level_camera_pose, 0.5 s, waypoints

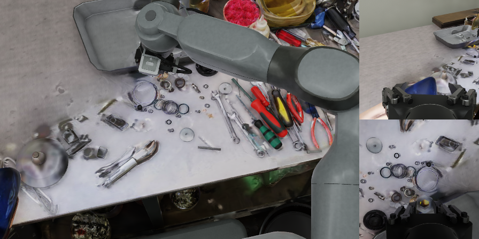R -70 1059 530, -9 98 17, -98 -12 18, 35. L -477 913 112, 13 56 82, 99 2 -17, 89. Camera 1166, 0 94 35, 100 0 0
R483765382491598517402488518035 L381728278513556582599502483089

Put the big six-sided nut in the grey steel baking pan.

R486776409486595529403481517000
